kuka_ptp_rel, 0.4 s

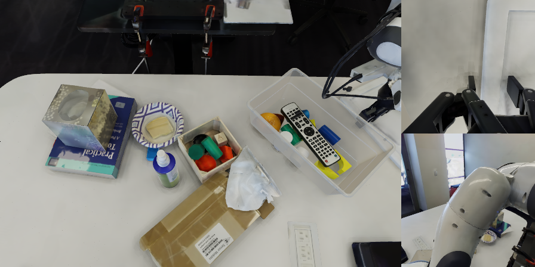R joints 54 73 -2 -71 2 144 24, 435 563 17, 0 -1 -100, -45 90 -1, 44. Camera 810 64 687, -45 0 -89, 1 100 0

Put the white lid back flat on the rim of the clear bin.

PTP_REL {A1 -0.21, A2 -0.12, A3 0.28, A4 -0.26, A5 -0.02, A6 0.37, A7 -0.07}
GRIP(0.2)
